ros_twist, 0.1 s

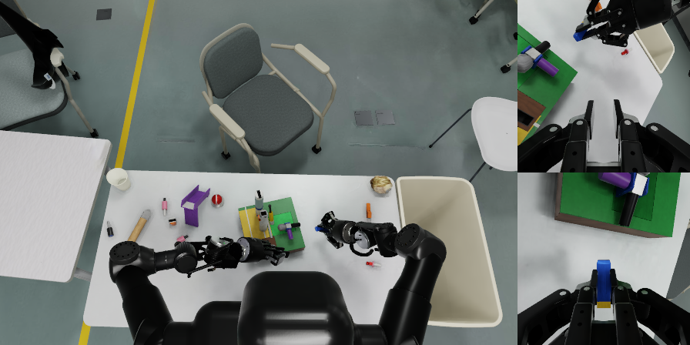R 390 -178 89, 31 41 -86, 82 35 46, 16. L 271 -33 196, 13 -75 -65, -58 -59 57, 24. Camera 28 29 1372, 41 3 -91, 6 -100 0

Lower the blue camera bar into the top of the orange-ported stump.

right_twist: {linear: {x: -0.058, y: -0.013, z: 0.012}, angular: {x: -0.09, y: -0.39, z: 0.66}}
right_gripper: {position: 0.000}
left_twist: {linear: {x: 0.006, y: -0.001, z: 0.004}, angular: {x: 0.00, y: 0.00, z: 0.00}}
left_gripper: {position: 0.024}
